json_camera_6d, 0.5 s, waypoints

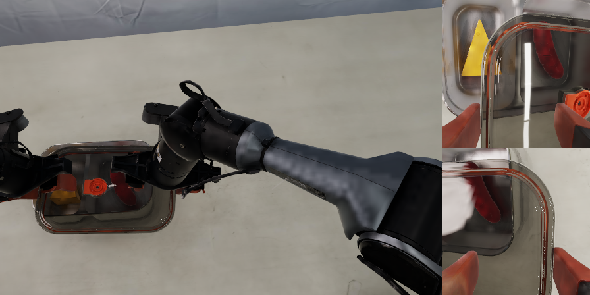R -103 61 667, -32 39 86, 95 12 29, 60. L -276 64 656, 29 32 90, 95 -21 -24, 60. Camera 729, 0 -50 -87
{"right": {"position": [-0.103, 0.061, 0.667], "rotation": [-0.012, -0.911, 0.412, 0.949, 0.120, 0.292], "gripper": 0.060}, "left": {"position": [-0.276, 0.064, 0.656], "rotation": [-0.113, -0.926, 0.360, 0.949, -0.208, -0.235], "gripper": 0.060}}

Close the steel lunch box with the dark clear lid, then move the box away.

{"right": {"position": [-0.145, 0.031, 0.681], "rotation": [-0.012, -0.921, 0.389, 0.940, 0.122, 0.319], "gripper": 0.060}, "left": {"position": [-0.300, 0.040, 0.675], "rotation": [-0.112, -0.917, 0.382, 0.941, -0.222, -0.257], "gripper": 0.060}}
